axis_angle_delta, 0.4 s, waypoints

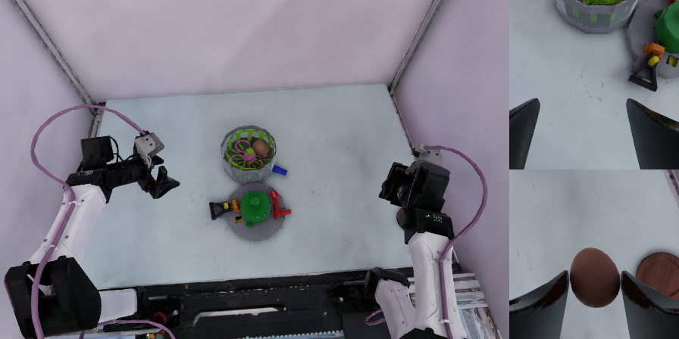R 259 -390 158, 77 -23 -59, -34 -94 -7, 47. L 344 225 177, 48 -72 -50, -83 -55 -1, 83. Camera -91 5 923, 49 -2 -87, -7 -100 -1

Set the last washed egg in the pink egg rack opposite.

right position: 6.8 14.6 0.6; rotation: 0.75 0.61 -0.25 16.1; gripper: 4.1
left position: 0.0 0.0 0.0; rotation: -0.12 0.01 -0.99 0.1; gripper: 8.3
